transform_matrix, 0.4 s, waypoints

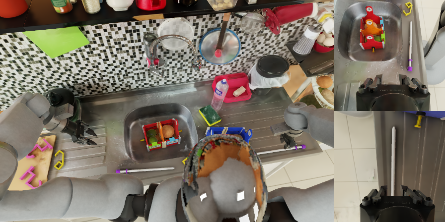R 382 -432 171, 7 -25 -97, 96 26 0, 31. L 246 432 302, 13 -41 -91, -96 -29 0, 39. Camera -108 80 1127, 54 7 -84, 12 -99 0
right matrix: -0.254 0.965 0.066 0.382 0.932 0.263 -0.249 -0.432 -0.258 -0.002 -0.966 0.171; gripper: 0.031
left matrix: 0.261 -0.957 0.127 0.246 -0.867 -0.290 -0.406 0.432 0.425 -0.004 -0.905 0.302; gripper: 0.039

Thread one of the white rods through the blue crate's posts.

right matrix: -0.257 0.964 0.069 0.385 0.930 0.266 -0.252 -0.445 -0.261 0.000 -0.965 0.119; gripper: 0.030
left matrix: 0.260 -0.957 0.127 0.246 -0.866 -0.290 -0.407 0.432 0.427 -0.004 -0.904 0.302
